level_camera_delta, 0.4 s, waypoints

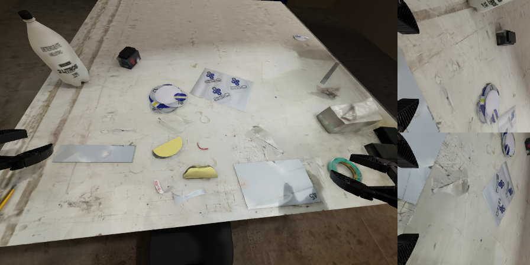R 455 393 129, -37 63 69, 87 -3 49, 94. L -440 393 186, 30 61 73, 91 3 -41, 93. Camera 520, 5 86 50, 100 -6 0

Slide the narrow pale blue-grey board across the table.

R481514502494478495499 L509515502495521506499
